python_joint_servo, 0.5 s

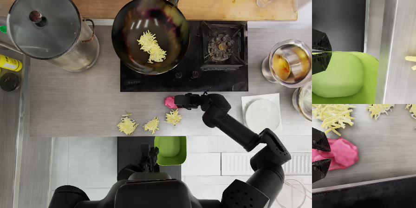R joints -26 -51 63 -104 -2 35 44, 327 -169 48, 1 37 -93, 100 -5 -1, 16. L joints 41 1 -29 -90 21 24 18, 14 -38 -83, 24 -29 -93, 0 -96 30, 2. Camera 299 0 1095, 1 -4 -100, 0 -100 4
right.servo_j([-0.450, -0.892, 1.094, -1.808, -0.027, 0.605, 0.768])
right.gripper.move(0.016)
left.servo_j([0.716, 0.012, -0.511, -1.576, 0.362, 0.417, 0.321])
left.gripper.move(0.002)

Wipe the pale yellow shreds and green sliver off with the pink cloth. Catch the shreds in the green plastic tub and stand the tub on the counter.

right.servo_j([-0.299, -1.002, 1.099, -1.994, -0.054, 0.616, 0.632])
right.gripper.move(0.000)
left.servo_j([0.677, 0.076, -0.579, -1.567, 0.459, 0.382, 0.382])
left.gripper.move(0.000)
